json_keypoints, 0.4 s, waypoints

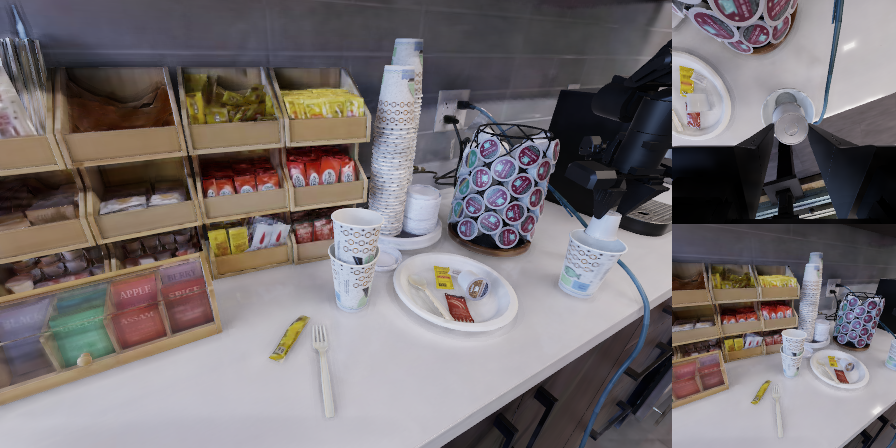R 359 -127 172, 5 -2 -100, -33 -94 0, 36. Camera 99 537 417, 80 -38 -47, -43 -90 2
{"arm": {"points": [352.3, -124.4, 291.5, 368.0, -100.9, 171.5, 349.5, -153.6, 171.8]}}

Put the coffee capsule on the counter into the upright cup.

{"arm": {"points": [361.1, -127.2, 260.7, 371.0, -102.9, 140.7, 353.6, -152.5, 140.7]}}
